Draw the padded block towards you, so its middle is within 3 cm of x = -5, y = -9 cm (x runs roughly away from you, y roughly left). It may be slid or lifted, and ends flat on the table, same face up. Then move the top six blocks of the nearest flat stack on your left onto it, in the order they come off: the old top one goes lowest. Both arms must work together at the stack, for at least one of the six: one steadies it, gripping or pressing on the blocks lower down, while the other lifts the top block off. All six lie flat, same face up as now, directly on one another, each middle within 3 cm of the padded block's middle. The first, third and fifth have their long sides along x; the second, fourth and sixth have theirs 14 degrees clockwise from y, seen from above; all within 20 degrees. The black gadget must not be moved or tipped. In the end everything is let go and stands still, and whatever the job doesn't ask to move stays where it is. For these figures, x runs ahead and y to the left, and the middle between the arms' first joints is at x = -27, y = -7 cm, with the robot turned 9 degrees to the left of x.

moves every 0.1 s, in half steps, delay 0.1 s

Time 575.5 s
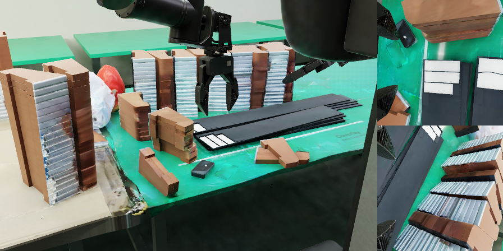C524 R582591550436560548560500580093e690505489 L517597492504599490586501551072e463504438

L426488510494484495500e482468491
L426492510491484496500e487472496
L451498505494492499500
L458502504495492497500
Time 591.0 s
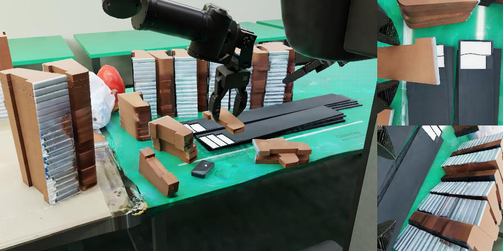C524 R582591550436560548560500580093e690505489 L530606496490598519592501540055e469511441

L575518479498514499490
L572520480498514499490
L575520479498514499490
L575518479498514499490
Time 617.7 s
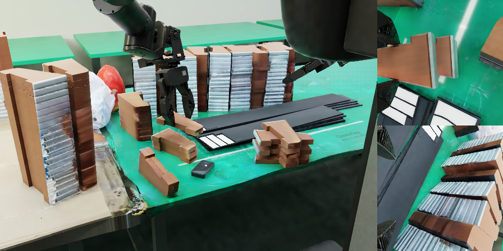C524 R582591550436560548560500580093e690505489 L498608499516597483569501572056e465505442

L572486493501482498490e501526471
L573488491501482498490e503530470
L578490491499482497490
L574490490499482497490
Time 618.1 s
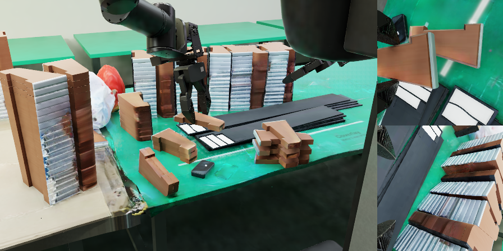C524 R582591550436560548560500580093e690505489 L511605498518597485558502581056e465508437

L577492489501482498490
L576494486501482498490
L577494484501484498490
L577496484501484498490e523536494
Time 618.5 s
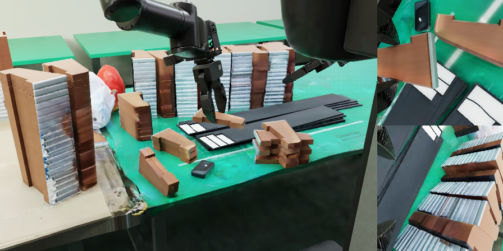C524 R582591550436560548560500580093e690505489 L523604496520597488547501588056e467512436

L579498483499484497490e527540495
L579498481499482497490
L576498481501484498490
L579498481499484497490
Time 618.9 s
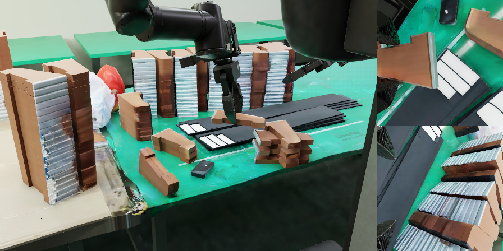C524 R582591550436560548560500580093e690505489 L537603494521597491535501594056e471518436

L579500479498484499490
L579498479498484499490
L579498476499484497490
L579500476499484497490
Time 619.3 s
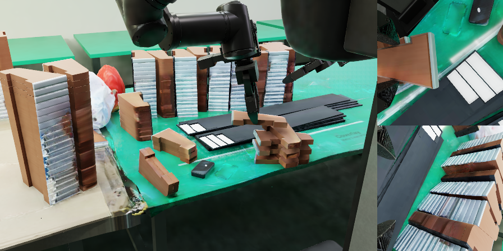C524 R582591550436560548560500580093e690505489 L552603491522597494520501598056e480525438

L579500476499484497490
L570510479499486497490e545524518
L560522483499488497490e543522512
L533526487
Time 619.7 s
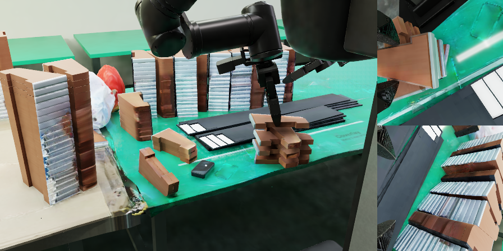C524 R582591550436560548560500580093e690505489 L565605488524597497509501600056e487530440

L515524492
L504516495499500502518
L504506495500500500518
L504500497500500500515
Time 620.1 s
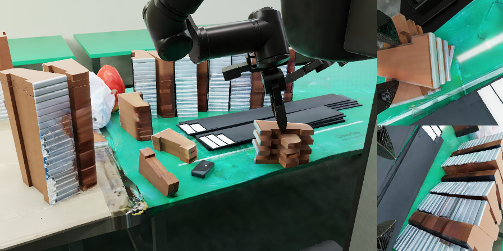C524 R582591550436560548560500580093e690505489 L567608487524597497508501600066e490532440

L501500498500500500507
L501484498
L501466498
L502440501500500500507
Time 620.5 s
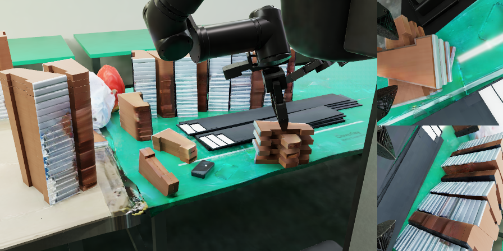C524 R582591550436560548560500580093e690505489 L567606487524597497508501600073e490531441

L499426502500500500507
L502432505503502499508
L503444504503502499505
L503470499e493480523
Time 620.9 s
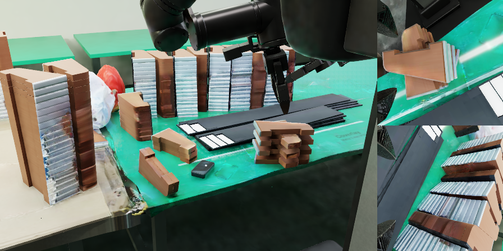C524 R582591550436560548560500580093e690505489 L567593487524597497508501600080e488528446

L504490502e497486516
hold
hold
hold
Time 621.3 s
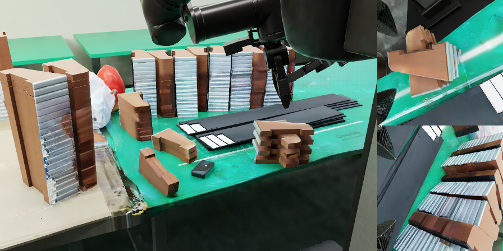C524 R582591550436560548560500580093e690505489 L567590487524597497508501600082e487525448

hold
hold
hold
hold
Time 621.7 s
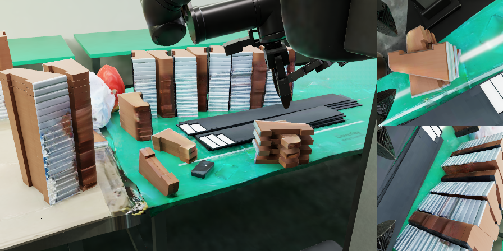C524 R582591550436560548560500580093e690505489 L567590487524597497508501600082e487525448

hold
hold
hold
hold
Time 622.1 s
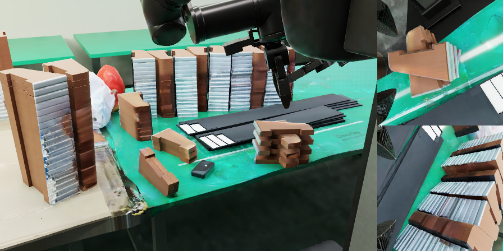C524 R582591550436560548560500580093e690505489 L567590487524597497508501600082e487525448

hold
hold
hold
hold
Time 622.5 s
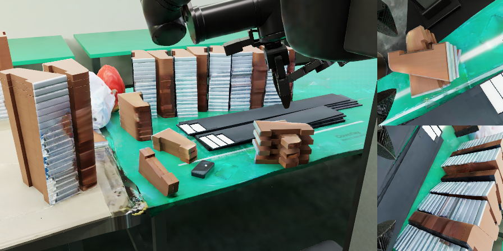C524 R582591550436560548560500580093e690505489 L567590487524597497508501600082e487525448

done
